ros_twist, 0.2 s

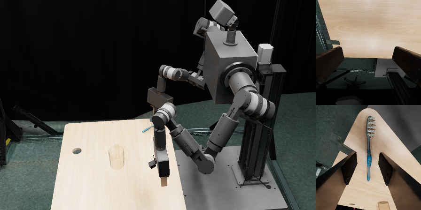R 327 -153 43, 11 8 -99, -62 78 -1, 39. L 367 417 150, -5 0 -100, 4 -100 0, 86. Camera 508 1559 1309, -9 -82 -56, -99 11 0

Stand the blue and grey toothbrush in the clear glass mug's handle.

right_twist: {linear: {x: -0.002, y: 0.020, z: -0.024}, angular: {x: 0.00, y: 0.01, z: -0.04}}
right_gripper: {position: 0.032}
left_twist: {linear: {x: 0.000, y: 0.000, z: 0.000}, angular: {x: 0.00, y: 0.00, z: 0.00}}
left_gripper: {position: 0.086}
